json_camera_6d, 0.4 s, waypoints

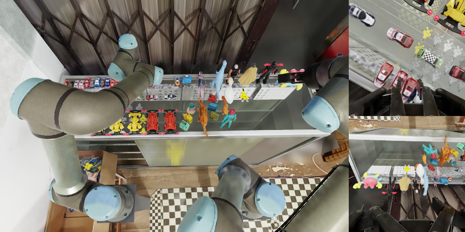R 408 -127 711, -2 -9 100, -100 3 -2, 87. L -200 -192 1150, -1 40 92, -85 47 -21, 33. Camera 1033, 1 -40 -92
{"right": {"position": [0.408, -0.127, 0.711], "rotation": [0.024, 0.995, 0.092, -1.000, 0.026, -0.016], "gripper": 0.087}, "left": {"position": [-0.200, -0.192, 1.150], "rotation": [0.519, 0.785, -0.339, -0.855, 0.473, -0.213], "gripper": 0.033}}

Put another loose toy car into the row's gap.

{"right": {"position": [0.408, -0.127, 0.711], "rotation": [0.024, 0.995, 0.092, -1.000, 0.026, -0.016], "gripper": 0.087}, "left": {"position": [-0.253, -0.162, 1.136], "rotation": [0.877, 0.443, -0.185, -0.480, 0.803, -0.353], "gripper": 0.032}}
